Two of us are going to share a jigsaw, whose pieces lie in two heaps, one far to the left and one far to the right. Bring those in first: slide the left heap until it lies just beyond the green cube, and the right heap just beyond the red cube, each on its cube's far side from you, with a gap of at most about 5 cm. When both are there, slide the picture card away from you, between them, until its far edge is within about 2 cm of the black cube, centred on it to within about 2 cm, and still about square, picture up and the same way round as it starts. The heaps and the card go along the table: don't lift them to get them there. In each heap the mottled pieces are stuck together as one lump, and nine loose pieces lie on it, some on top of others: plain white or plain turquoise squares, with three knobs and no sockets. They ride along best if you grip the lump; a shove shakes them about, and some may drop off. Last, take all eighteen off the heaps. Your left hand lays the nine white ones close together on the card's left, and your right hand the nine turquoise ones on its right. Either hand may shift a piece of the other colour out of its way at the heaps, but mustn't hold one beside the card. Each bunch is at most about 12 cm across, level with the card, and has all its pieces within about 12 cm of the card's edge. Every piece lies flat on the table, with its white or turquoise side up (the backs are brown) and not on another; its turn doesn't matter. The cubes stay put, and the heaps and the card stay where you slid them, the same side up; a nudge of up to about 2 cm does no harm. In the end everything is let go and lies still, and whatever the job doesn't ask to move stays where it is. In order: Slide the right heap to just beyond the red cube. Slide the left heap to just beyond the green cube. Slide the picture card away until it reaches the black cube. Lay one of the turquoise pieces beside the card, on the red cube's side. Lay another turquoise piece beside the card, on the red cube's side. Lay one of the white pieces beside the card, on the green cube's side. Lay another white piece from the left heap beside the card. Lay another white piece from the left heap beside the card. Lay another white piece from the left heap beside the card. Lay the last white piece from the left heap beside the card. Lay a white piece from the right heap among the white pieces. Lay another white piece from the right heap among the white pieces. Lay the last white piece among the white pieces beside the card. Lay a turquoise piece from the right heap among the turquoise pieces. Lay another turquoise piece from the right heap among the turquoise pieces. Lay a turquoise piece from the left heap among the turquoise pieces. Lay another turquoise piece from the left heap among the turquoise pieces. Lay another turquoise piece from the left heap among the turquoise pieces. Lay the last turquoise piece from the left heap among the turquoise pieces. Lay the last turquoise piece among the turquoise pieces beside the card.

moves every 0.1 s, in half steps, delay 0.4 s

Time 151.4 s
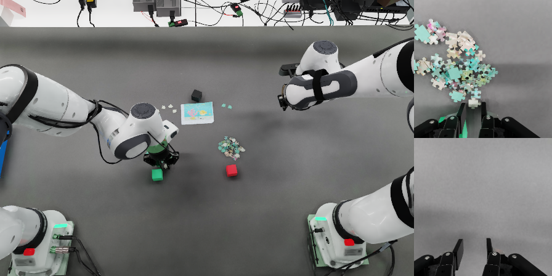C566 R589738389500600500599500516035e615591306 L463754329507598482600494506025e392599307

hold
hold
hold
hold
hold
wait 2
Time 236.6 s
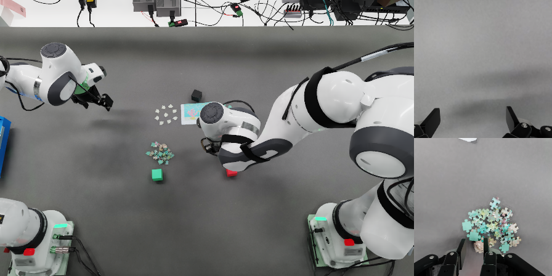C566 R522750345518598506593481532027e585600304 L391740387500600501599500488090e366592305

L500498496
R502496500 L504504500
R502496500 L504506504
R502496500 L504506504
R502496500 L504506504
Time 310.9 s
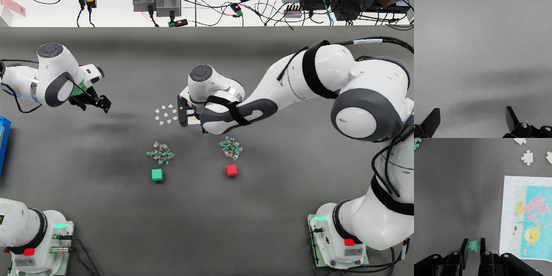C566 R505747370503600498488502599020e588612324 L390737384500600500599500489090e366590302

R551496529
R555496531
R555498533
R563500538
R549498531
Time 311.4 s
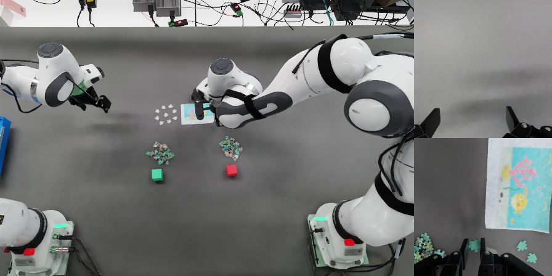C566 R519747378501600499488501599020e594609325 L390737384500600500599500489090e366590302

R551504531
R551510533
R535506525
R518508514
R498508504
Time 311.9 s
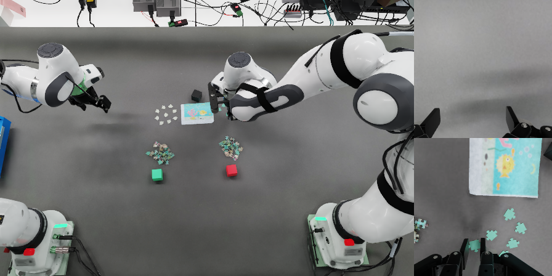C566 R530749385501600499488501599020e599608326 L390737384500600500599500489090e366590302

R486508498
R482510498
R482512500
R482514502
R482514502
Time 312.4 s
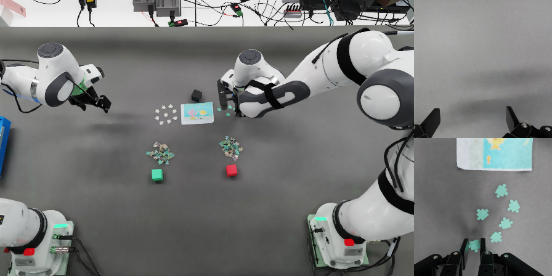C566 R538751389501600499489501599020e602608328 L390737384500600500599500489090e366590302

R482516504
R482516504
R482516506
R482514506
R480514505
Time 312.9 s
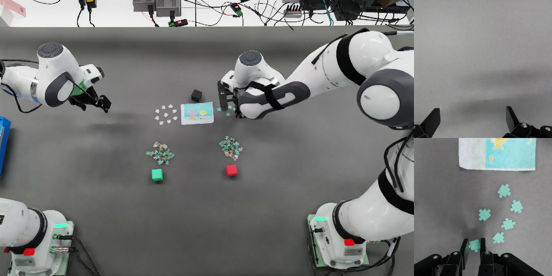C566 R538751388501600499488501599020e602608328 L390737384500600500599500489090e366590302

R480512505
R480512505
R480510505502496502508
R480510505502496502508
R484510506502496500508
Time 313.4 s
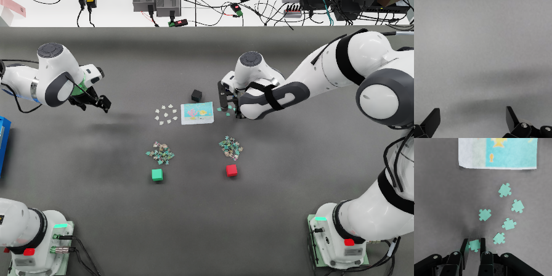C566 R538752388501600499489502599020e602608328 L390737384500600500599500489090e366590302

R488508506
R492504510
R496500512
R498500510
R502498506
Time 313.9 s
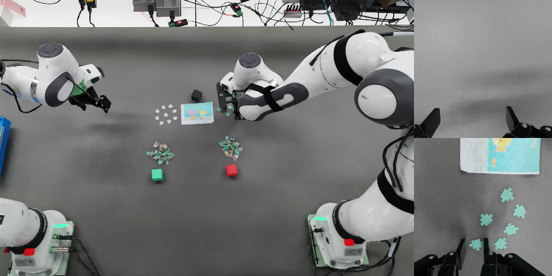C566 R536754387500600499487501599028e602609329 L390737384500600500599500489090e366590302

hold
hold
R478482485
R455466473
R431462460
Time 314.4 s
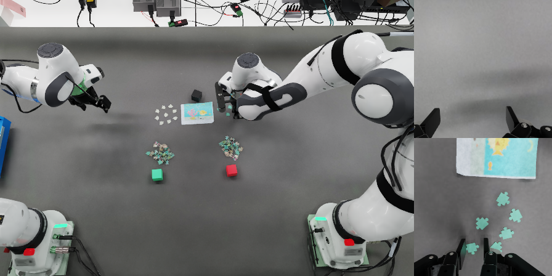C566 R535754389500600500486500599028e601610329 L390737384500600500599500489090e366590302

R417460452
R413464448
R441472460
R441478462
R439482462496502500500
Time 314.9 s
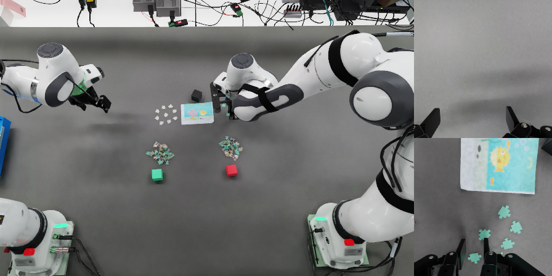C566 R529752386500600500486500599028e599610328 L390737384500600500599500489090e366590302

R427484458494502502500
R439490464494502502500
R433494462492502502495
R427496460492502502495
R415496454492502502495
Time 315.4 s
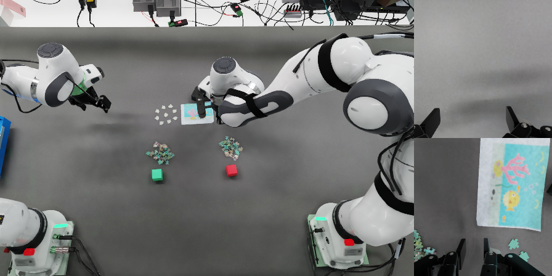C566 R514747379500600501486499599028e593610326 L390737384500600500599500489090e366590302

R431498460492502502500
R427498458492502502500
R425498458492502502500
R415496456492502502500
R431498462492502502500
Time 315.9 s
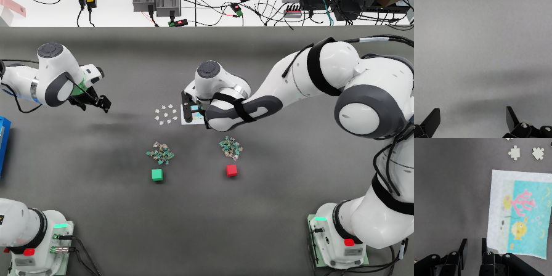C566 R501746373500600500485500599023e587613325 L390737384500600500599500489090e366590302

R427498460490502502500
R423500458490504502500
R413500454490504502500
R429500460490504502500
R425500456490502502500
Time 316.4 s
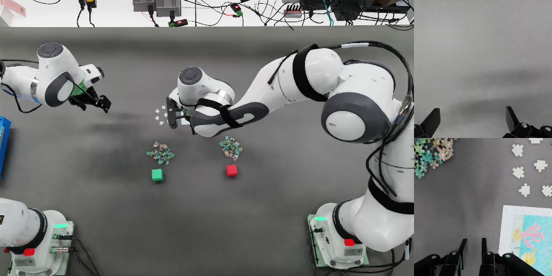C566 R490746367500600500484500599023e582616324 L390737384500600500599500489090e366590302

R421500456490502502500
R411500452490502502500
R427500458490502502500
R423502456490502502500
R419504456490504502500
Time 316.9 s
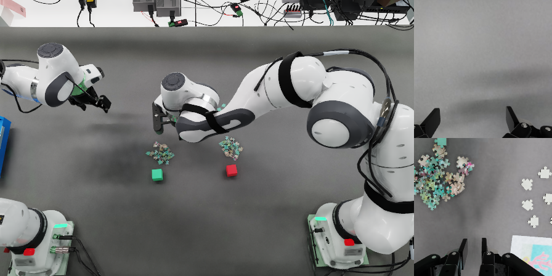C566 R476746361500600498484501599023e574623323 L390737384500600500599500489090e366590302

R411504452490504502500
R427502460490502504500
R425506458490502504500
R429506462490502502500
R433506464490504502500
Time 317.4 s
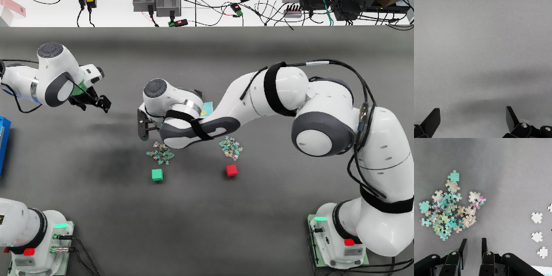C566 R463747354500600498484502599023e567630321 L390737384500600500599500489090e366590302

R435504466492504502500
R443504468492502502500
R453506473492502502500
R463506479492502502500
R468506483492502502500
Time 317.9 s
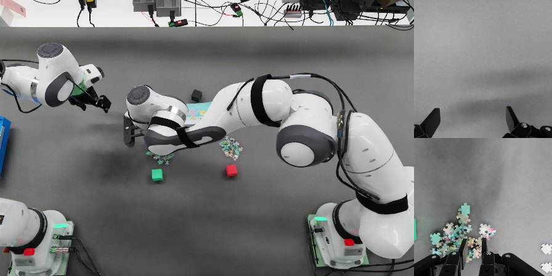C566 R452749348500600497484503599023e560639318 L390737384500600500599500489090e366590302

R472504485492502502500
R474504483494502502500
R474502481494502502500
R476502481494502502500
R480500483494502502500
